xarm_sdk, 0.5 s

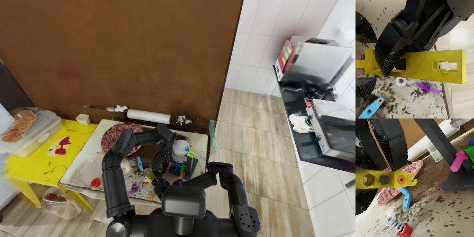R 355 182 155, 77 53 -35, -59 40 -70, 26. L 391 160 149, -15 28 -95, 38 90 20, 55. Camera -121 26 1207, 68 1 -73, 4 -100 2
right.set_servo_cartesian([355.2, 182.3, 154.7, -116.2, 38.4, -72.4])
right.set_gripper_position(214)
left.set_servo_cartesian([390.7, 159.9, 149.3, 168.0, -14.1, 160.1])
left.set_gripper_position(444)

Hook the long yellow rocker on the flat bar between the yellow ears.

right.set_servo_cartesian([356.2, 182.4, 156.3, -115.8, 38.3, -72.1])
right.set_gripper_position(0)
left.set_servo_cartesian([394.2, 158.2, 159.6, 167.6, -13.9, 160.3])
left.set_gripper_position(454)
